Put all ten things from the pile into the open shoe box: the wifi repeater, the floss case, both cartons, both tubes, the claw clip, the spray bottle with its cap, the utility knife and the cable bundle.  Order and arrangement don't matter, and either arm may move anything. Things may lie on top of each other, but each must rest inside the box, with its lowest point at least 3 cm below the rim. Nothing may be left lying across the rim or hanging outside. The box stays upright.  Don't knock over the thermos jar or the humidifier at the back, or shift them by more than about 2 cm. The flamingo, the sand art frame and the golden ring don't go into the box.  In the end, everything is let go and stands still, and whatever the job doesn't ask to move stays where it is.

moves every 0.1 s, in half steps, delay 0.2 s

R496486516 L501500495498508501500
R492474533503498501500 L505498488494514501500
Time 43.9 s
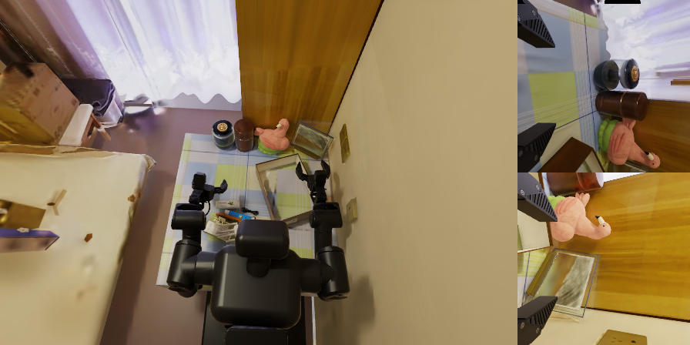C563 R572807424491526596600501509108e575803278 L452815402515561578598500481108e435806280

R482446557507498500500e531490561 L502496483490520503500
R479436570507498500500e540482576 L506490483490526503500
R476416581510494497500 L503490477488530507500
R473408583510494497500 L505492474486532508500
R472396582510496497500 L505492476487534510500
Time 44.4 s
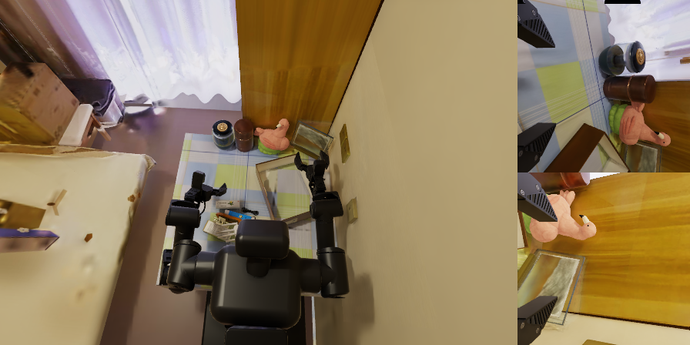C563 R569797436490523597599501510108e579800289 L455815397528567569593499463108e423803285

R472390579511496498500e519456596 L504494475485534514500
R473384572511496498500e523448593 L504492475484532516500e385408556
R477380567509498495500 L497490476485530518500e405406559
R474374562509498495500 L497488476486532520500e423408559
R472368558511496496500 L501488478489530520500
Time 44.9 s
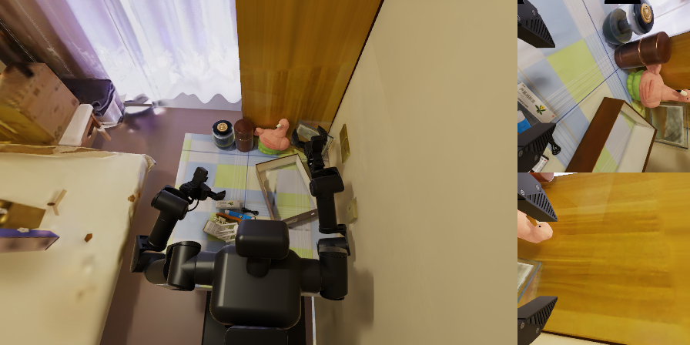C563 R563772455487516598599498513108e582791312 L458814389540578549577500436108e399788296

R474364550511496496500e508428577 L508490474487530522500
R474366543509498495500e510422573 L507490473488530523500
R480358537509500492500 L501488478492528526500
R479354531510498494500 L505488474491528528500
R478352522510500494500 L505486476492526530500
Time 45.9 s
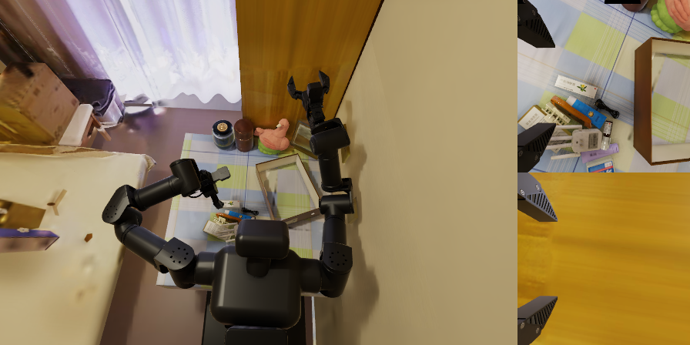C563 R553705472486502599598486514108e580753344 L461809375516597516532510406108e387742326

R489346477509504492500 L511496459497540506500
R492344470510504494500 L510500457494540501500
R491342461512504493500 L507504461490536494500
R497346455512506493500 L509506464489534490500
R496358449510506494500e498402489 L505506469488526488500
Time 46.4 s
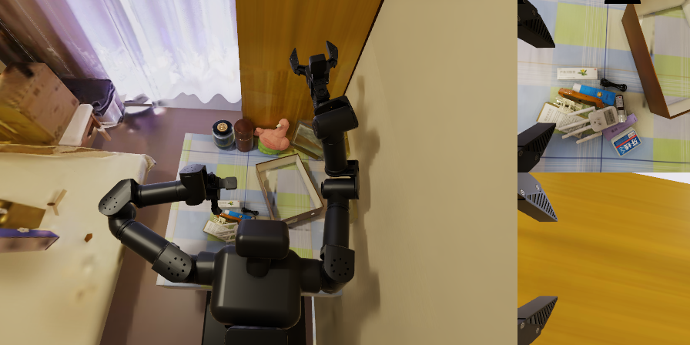C563 R551668468490495599597478509108e577729349 L464807366513599508498508400108e387730327

R497372448509506495500e503408485 L505506474488522488500
R506402459509506495500 L503506485491516489500
R504426467507504496500 L502506487492512491500
R503468485 L500504493495506496500
R499488494 L498502497
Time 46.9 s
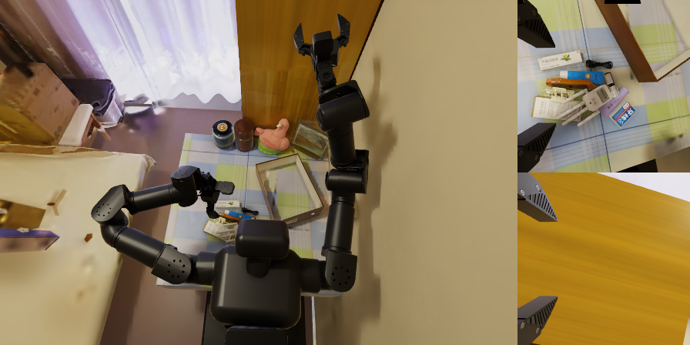C563 R551637457494488599596474502108e576709347 L466808359524597495476501403108e382730320

L499502498
R498502501
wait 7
L517520490500488496493
L535540481499478494493
L558566464497466490481
L573580459498456485484
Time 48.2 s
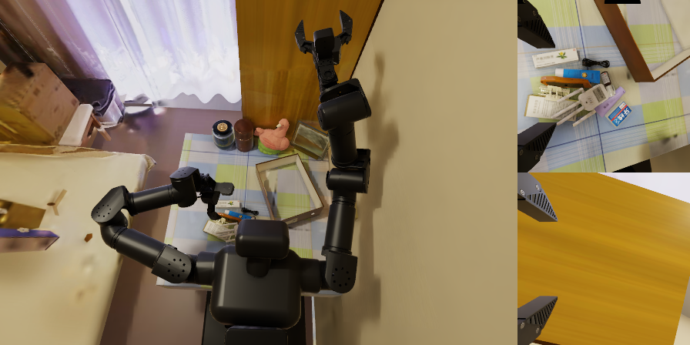C563 R552635455495487599596473501108e576706346 L469811358527596495481501402105e382732320

L543552467498474492489
L544552469498474492484
L566570470502460487487
L557572459498464489484
L543556467499472491490
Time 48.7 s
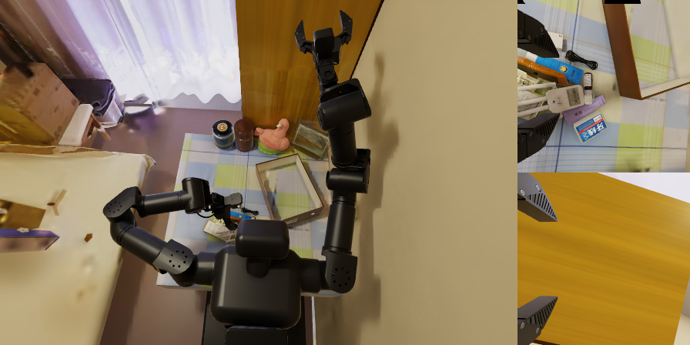C563 R551635455495487599596473501108e576706346 L484827351537593507513502401083e386742324

L523528484500486496494
L506510490
hold
hold
hold
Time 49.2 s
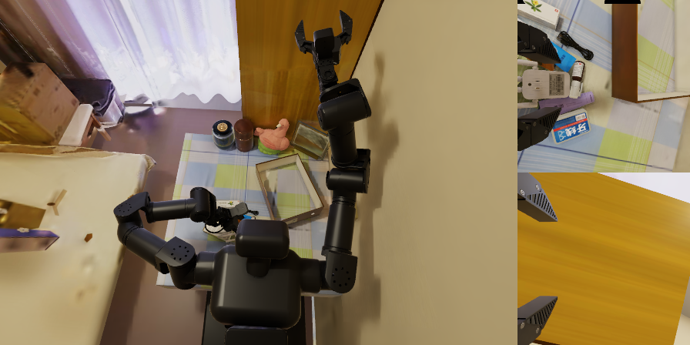C563 R551635455495487599596473501108e576706346 L491836345540591512529500404070e388752324

L499528503
L499556503
L499556491
L499538491
L501528497
L500528496
L500528496
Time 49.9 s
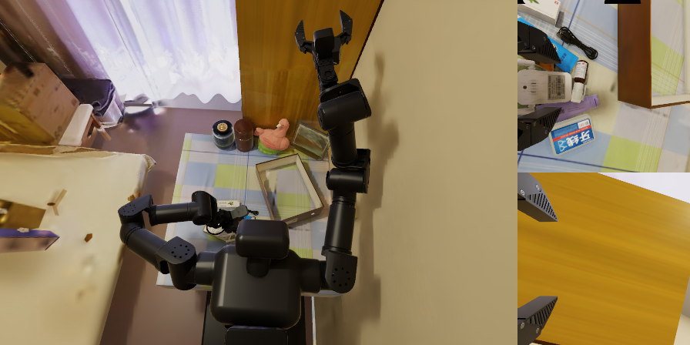C563 R551635455495487599596473501108e576706346 L491846346540591513529501404070e389756323

L501526495
L500516496499500498460
L500508496499500498460
L499504498498498501460
L497504499498500501460
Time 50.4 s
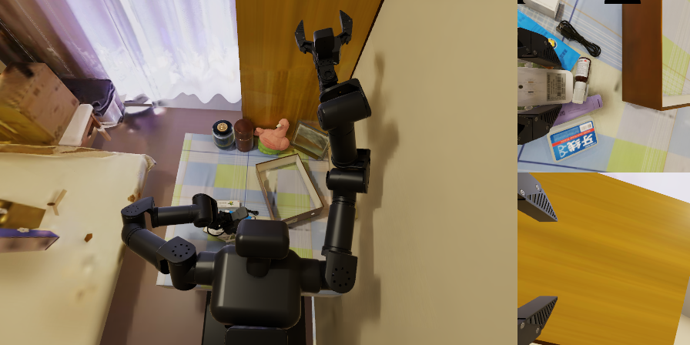C563 R551635455495487599596473501108e576706346 L492851346541590513529500404058e390759323

L497488499500500500460
L497474499500500500460
L501438502
L503412505
L503414510
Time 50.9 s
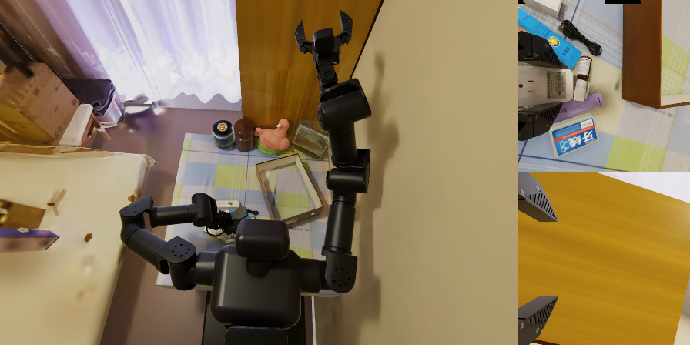C563 R551635455495487599596473501108e576706346 L491848345540591511529499404056e389757322

L503428510
L501460506
L502484508
hold
hold
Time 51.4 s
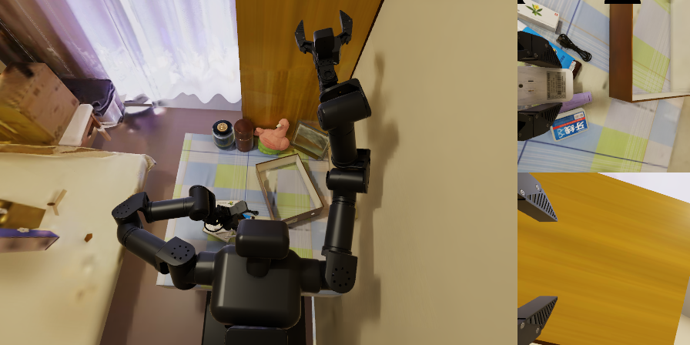C563 R551635455495487599596473501108e576706346 L491833345541591512529499404056e388752323

hold
L506472510500484500490
L514446520500470500490
L540434560502456499490
L562436589499444498490
L577448608498440497490
L579460611498440497490
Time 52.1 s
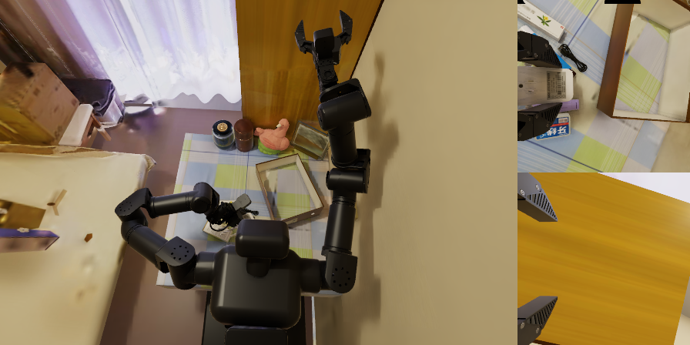C563 R551635455495487599596473501108e576706346 L497822352536591521553498415056e393753329

L581464610498442497490
L580464608500442496490
L580462608500442496490
L581464606497442495490
L582470607499442494490e620482543
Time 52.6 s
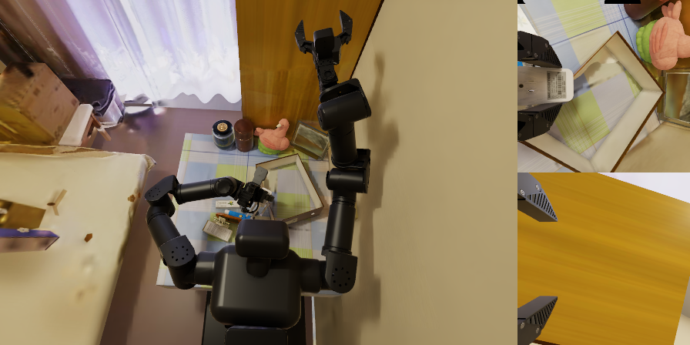C563 R551635455495487599596473501108e576706346 L517811380523590536589496455056e416757344

L580474608500440496490e626468537
L550526577500458500490
L529580546500476500490
L505618516498490501490
L502620499e512534486
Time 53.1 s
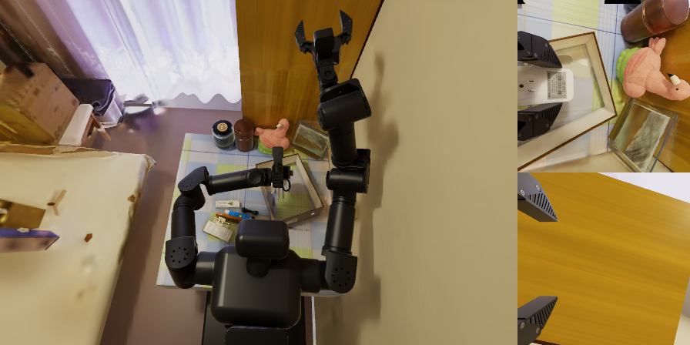C563 R551635455495487599596473501108e576706346 L535809404509590543600491498056e443757352

L494620497e511532487
L493618500
L495600496
L495580496
L499554498
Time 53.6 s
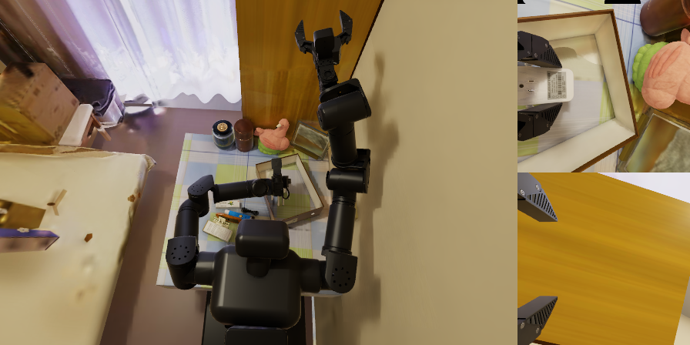C563 R551635455495487599596473501108e576706346 L536838405508590543600491500056e447766348

L497540499
L499522498500498500514
L498510501500498500513
L500504500500500500511
L500504500501500502505
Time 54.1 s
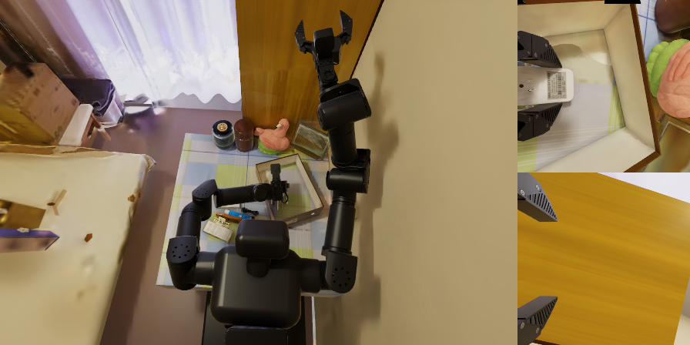C563 R551635455495487599596473501108e576706346 L536848405507590543600491501060e449770346

hold
L499504498
L497504499
L497504499
L497504499
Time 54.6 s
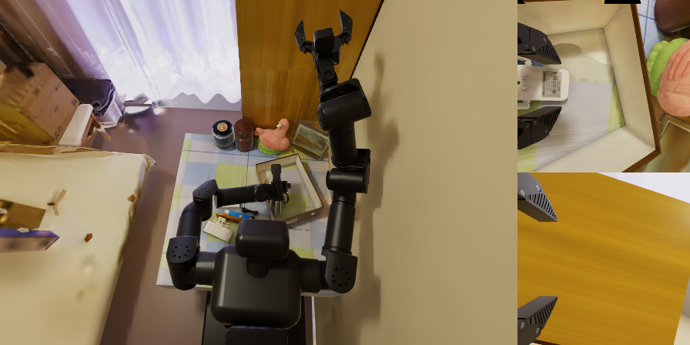C563 R551635455495487599596473501108e576706346 L536848405507590543600491501067e450770346

L497504499
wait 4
L500480500
L500460500497502499500
L504414502499514498500
L503378505500526500500
L489374497500542500500
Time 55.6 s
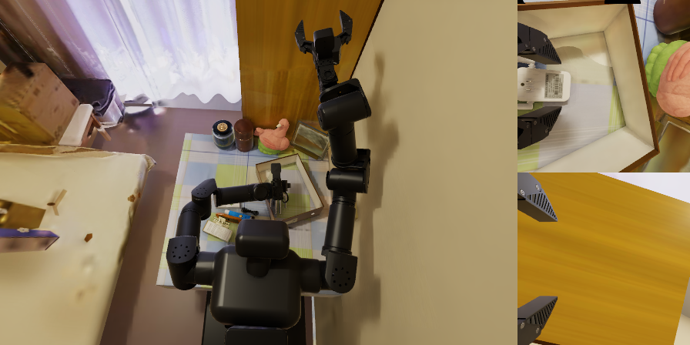C563 R551635455495487599596473501108e576706346 L535844404507591541600492500068e447767347

L473386486500552500500
L441434467501556502500e409452503
L426470453501560502500e403468490
L412506441498560504495
L410510442498560504495
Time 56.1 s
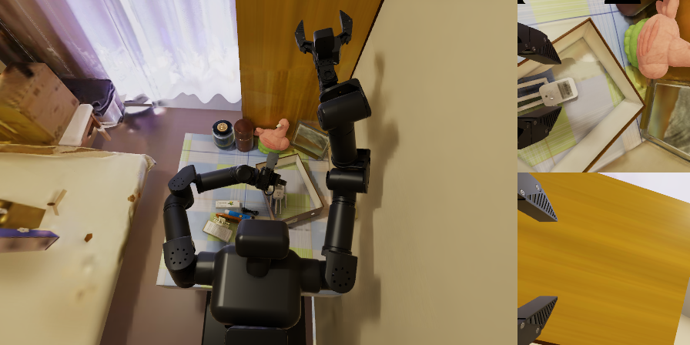C563 R551635455495487599596473501108e576706346 L527822398522592534591494458068e430753351

L406516439499558505495
L405516438500558504500
L406516435500560504500
L405516433501560506500
L407516432501560506500e429490447
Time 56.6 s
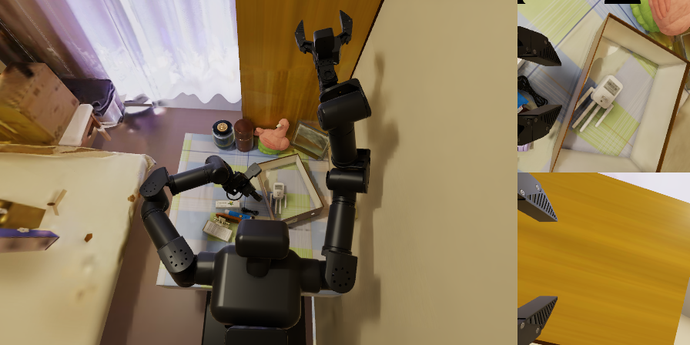C563 R551635455495487599596473501108e576706346 L503827383533593517555496417062e408746343

L409518428499560505500e428488440
L409522424499560505495
L406522423500560504495
L409520428500558504495
L414522432500554504500
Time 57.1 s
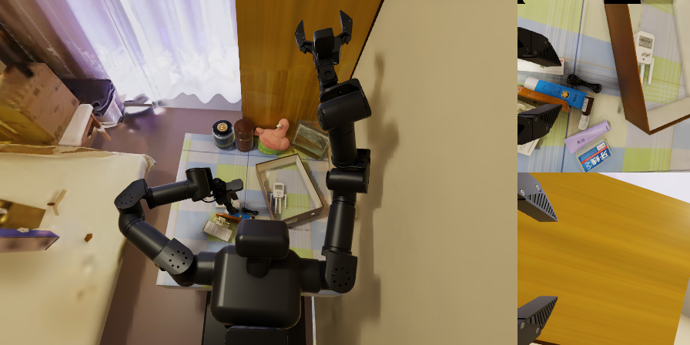C563 R551635455495487599596473501108e576706346 L478831368533594500503499400060e391742330

L433516449499542503500
L448512459498530501500
L474506483500516500500
L490502494
hold
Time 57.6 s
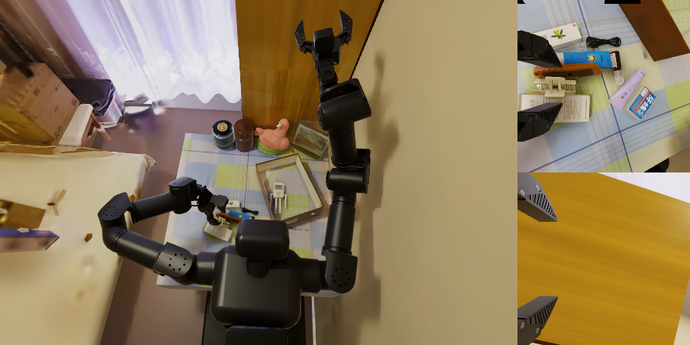C563 R551635455495487599596473501108e576706346 L461836354529595489464500407057e381740316

hold
hold
L501526502
L501556502
L499556494
L497542495
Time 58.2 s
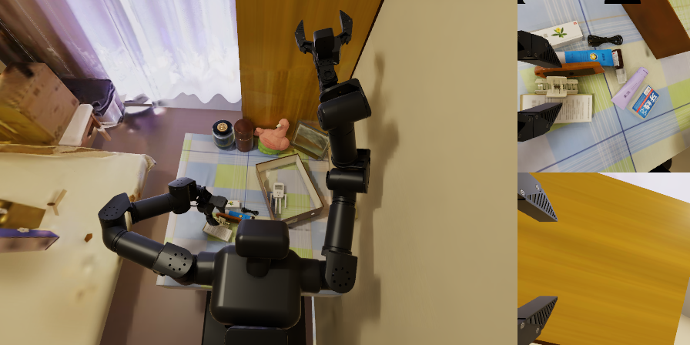C563 R551635455495487599596473501108e576706346 L460839355529595489463501407057e381740316

L500532500
L499532498
L501520497500498500460
L501508497500498500460
L501502497500500500460
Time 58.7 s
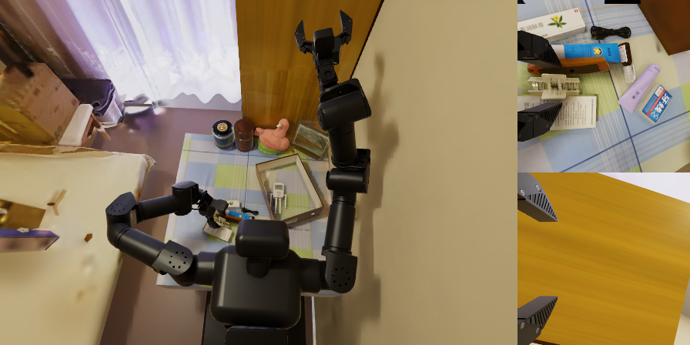C563 R551635455495487599596473501108e576706346 L460848355529595489464500407052e383743319

L501502497500500500460
L501488497500500500460
L501472497500500500460
L503438501
L504414502
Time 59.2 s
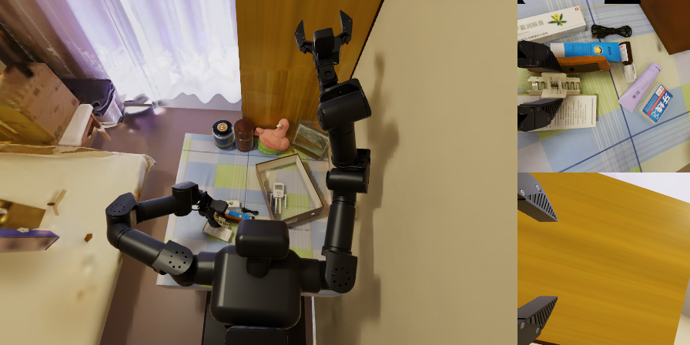C563 R551635455495487599596473501108e576706346 L460848354529595489464500407041e382743318

L506416506
L504430507
L503460505
L502486503
hold
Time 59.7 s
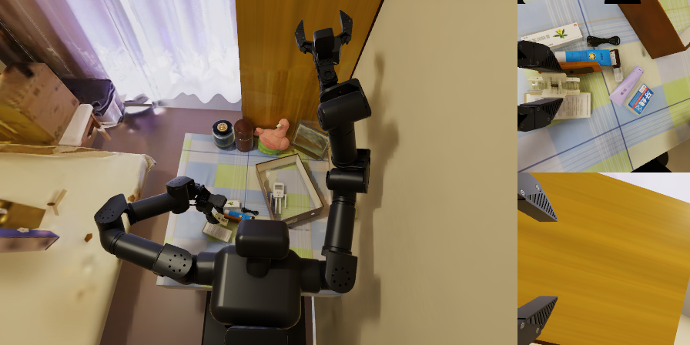C563 R551635455495487599596473501108e576706346 L460831354529595489464500407041e379739314

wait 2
L517476502498496497490
L534452506496490493490
L575448521499488491490
L609456531501486490490
L628464532501488490490
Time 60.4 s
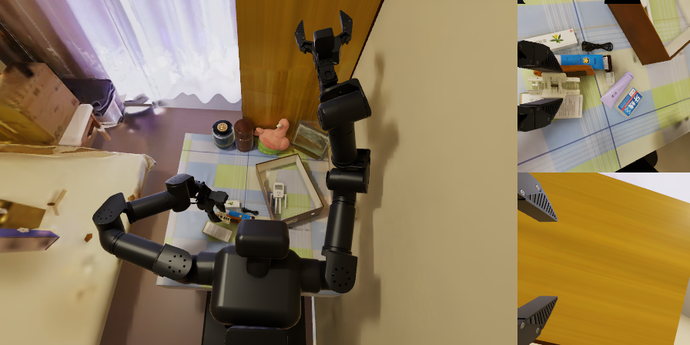C563 R551635455495487599596473501108e576706346 L465825355532594488469499405041e381737316

L630472532499488491490
L630476532498488489490e577530580
L631476534498488489490e581540571
L634476530498488489490
L633476533498488489490
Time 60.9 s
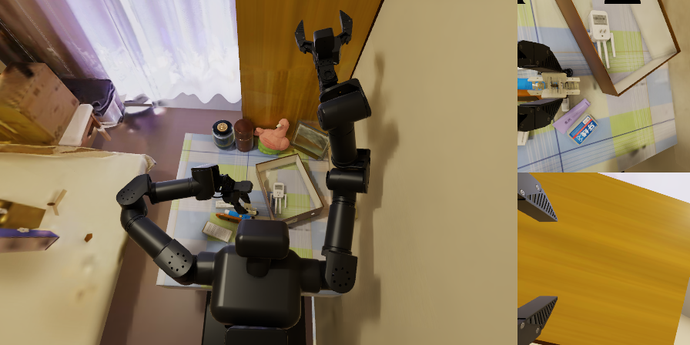C563 R551635455495487599596473501108e576706346 L497817363542591492481500402041e397739336

L631476534498486489490
L631478534500486488490
L632480531500486488490e606544530
L629484530498486489490e613544522
L622510526497488490490
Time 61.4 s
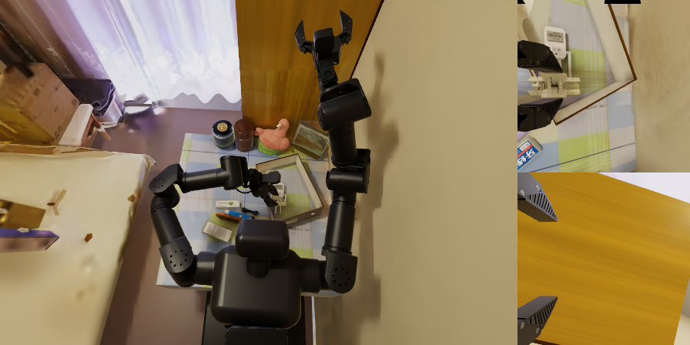C563 R551635455495487599596473501108e576706346 L532811371551586497492501400041e422747350

L611536527498488492490
L581572519497492495490
L558594512498494497490
L537610508
L536610502
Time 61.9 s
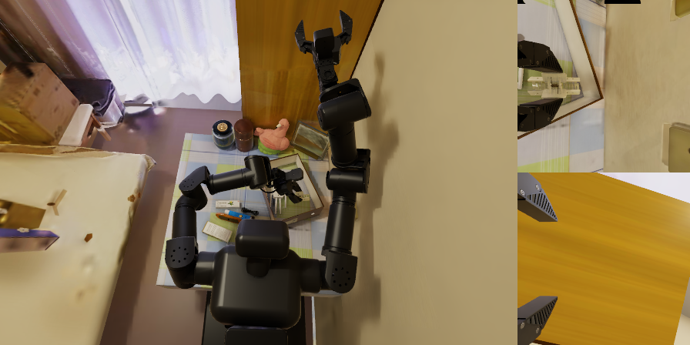C563 R551635455495487599596473501108e576706346 L559818377557582502501501400041e445757352

L522594501
L511576498e523540480
L503552501e511530484
L503536494
L503518498499498498514
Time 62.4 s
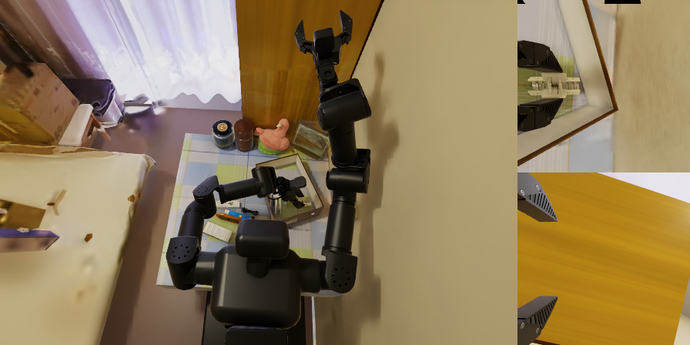C563 R551635455495487599596473501108e576706346 L565841379557582502502501400041e454767347

L501510497500498500513
L502504499500500500511
L502500499500500500505
hold
hold
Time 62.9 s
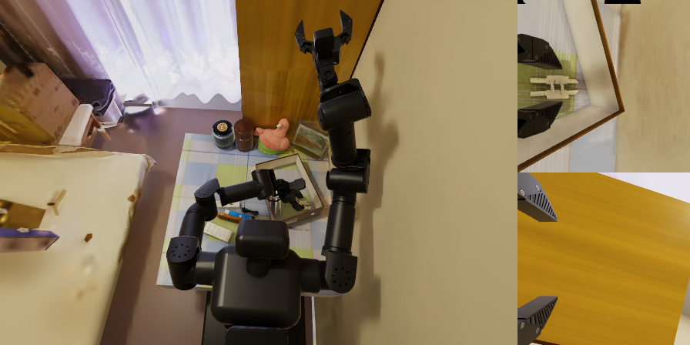C563 R551635455495487599596473501108e576706346 L565844379557582502503500400052e454769346

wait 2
L501478497
L501458497
L479416496502504499500
L454390490500506500500
L435384487503508501500
L425392479503510501500
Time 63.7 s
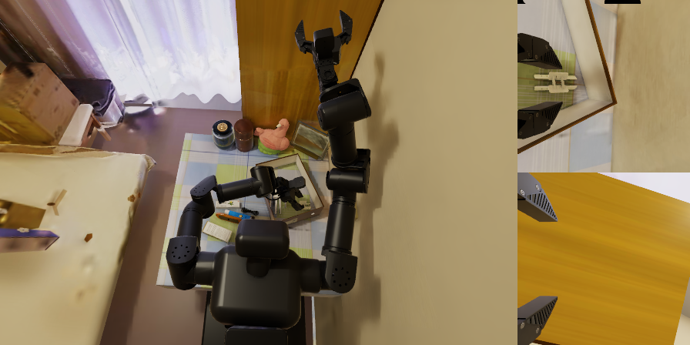C563 R551635455495487599596473501108e576706346 L562834376556583500502499400053e449765348

L403436469502512503500
L386472465503514505500
L376510459501516506507
L380526457501516506507e393500461
L379534455501514506508e396502450
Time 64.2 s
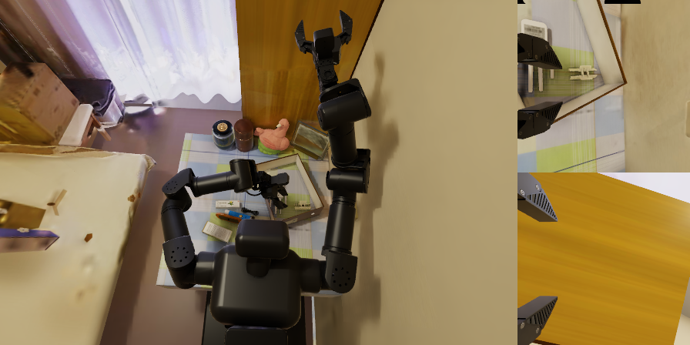C563 R551635455495487599596473501108e576706346 L537817370554584496492500400053e426756349

L383534451498514504505
L378534454499514505506
L379536455501514506505
L379534455501516506507
L378534454500516507505
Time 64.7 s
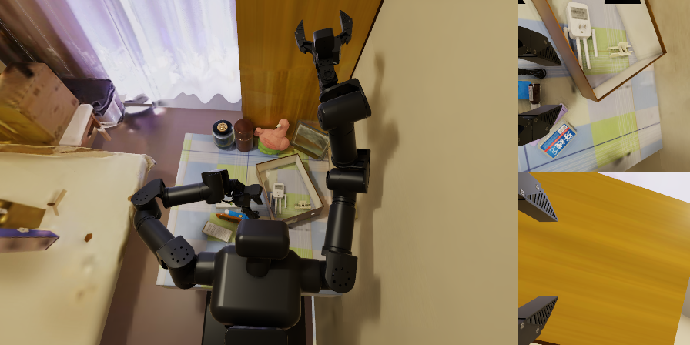C563 R551635455495487599596473501108e576706346 L506825359548587490479501402063e400753335

L379534455499514505506e430486413
L379534455500512504500e437486409
L383534455500512504506
L389532457499512505505
L408528466499508505505
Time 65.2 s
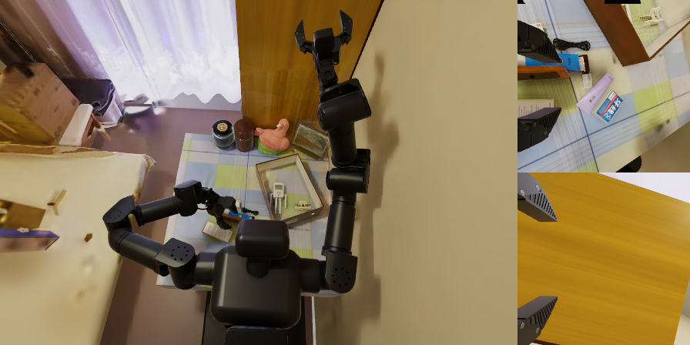C563 R551635455495487599596473501108e576706346 L475833349543589486466501406072e382748315

L427522475500506504500
L463512485
L485506495
hold
hold
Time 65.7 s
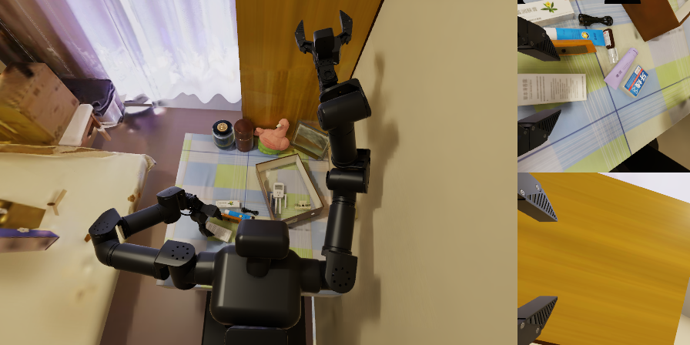C563 R551635455495487599596473501108e576706346 L457838343539591484460501408077e376744303

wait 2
L498534492497496499500
L497564488497492499500
L496560486
L499542494
L500532500
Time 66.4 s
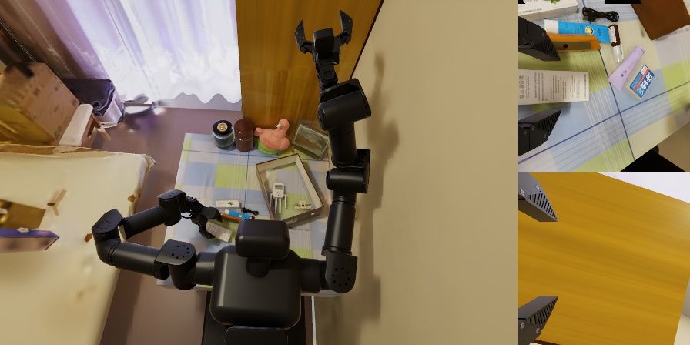C563 R551635455495487599596473501108e576706346 L457845342540590484463500407077e376746304

L500532500
L499530498
L499530498
L500518500500500500460
L500508500500500500460
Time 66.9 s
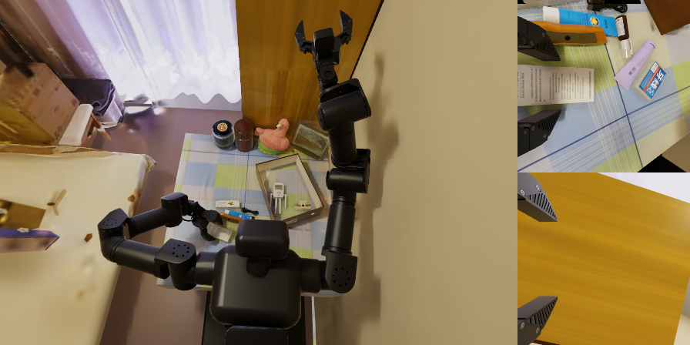C563 R551635455495487599596473501108e576706346 L457854342540590484463500407077e378749306

L501502502500500500460
L500504500500500500460
L500488500500500500460
L500472500501500502460
L501438502
